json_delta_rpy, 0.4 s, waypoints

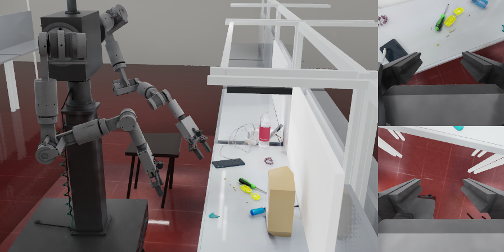R 441 -325 98, 35 4 -94, 12 -99 1, 74. L 629 -5 113, 55 -27 -79, -43 -90 0, 74. Base. Camera 586 -1852 936, -2 94 -34, 100 2 0

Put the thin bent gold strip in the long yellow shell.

{"right": {"position": {"x": -0.2, "y": 0.0, "z": -0.1}}, "left": {"position": {"x": 0.0, "y": 0.1, "z": 0.2}}, "base": {"forward": 19.4, "left": 6.1, "turn_left": 0.7}}
